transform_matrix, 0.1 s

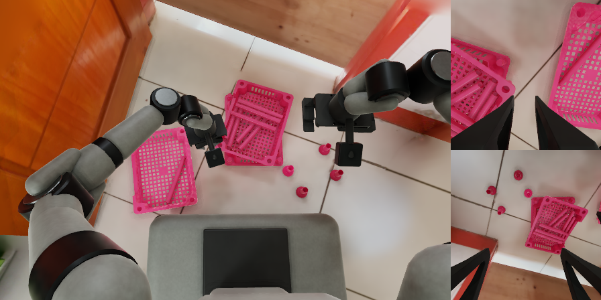R 361 -173 336, 2 1 -100, 2 100 1, 89. L 394 89 123, -15 -6 -99, -29 96 -1, 27. Camera 121 57 942, 30 -2 -95, -1 -100 1
right matrix: -1.000 0.021 0.017 0.361 0.022 1.000 0.014 -0.173 -0.016 0.014 -1.000 0.336; gripper: 0.089
left matrix: -0.946 -0.286 -0.152 0.394 -0.280 0.958 -0.061 0.089 0.163 -0.015 -0.986 0.123; gripper: 0.027

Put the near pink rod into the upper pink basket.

left matrix: -0.973 -0.124 -0.192 0.377 -0.122 0.992 -0.024 0.122 0.194 0.000 -0.981 0.122; gripper: 0.028
